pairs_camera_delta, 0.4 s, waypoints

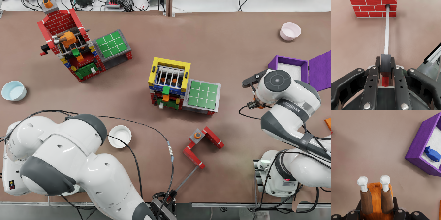R 437 -32 896, 33 14 93, 87 -43 -24, 45. L 34 403 941, 51 -34 79, 73 66 -19, 19. Camera 1063, 0 -32 -95

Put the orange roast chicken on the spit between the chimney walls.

R: position x=-107 y=+89 z=-13 rotation rx=-14.1 ry=-13.5 rz=-45.6 grip=-40 | L: grip=-19
